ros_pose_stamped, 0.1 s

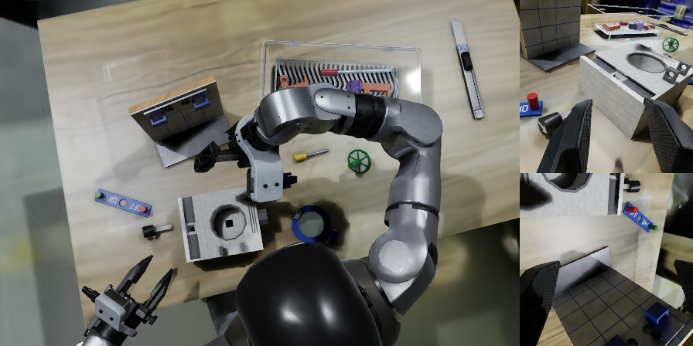R 253 3 163, 3 59 -81, 19 79 58, 81. L 164 173 86, 48 -86 -16, -85 -50 15, 36. Camera 100 19 931, 15 -8 -99, -46 -89 0
right_pose: {position: {x: 0.2528, y: 0.0031, z: 0.1635}, orientation: {x: -0.095, y: -0.946, z: -0.310, w: 0.016}}
right_gripper: {position: 0.0813}
left_pose: {position: {x: 0.1642, y: 0.1732, z: 0.0859}, orientation: {x: 0.685, y: -0.335, z: 0.532, w: 0.369}}
left_gripper: {position: 0.0364}

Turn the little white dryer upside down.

right_pose: {position: {x: 0.2466, y: 0.0104, z: 0.1625}, orientation: {x: -0.108, y: -0.957, z: -0.269, w: 0.033}}
right_gripper: {position: 0.0818}
left_pose: {position: {x: 0.1524, y: 0.1773, z: 0.0845}, orientation: {x: 0.677, y: -0.337, z: 0.546, w: 0.361}}
left_gripper: {position: 0.0363}
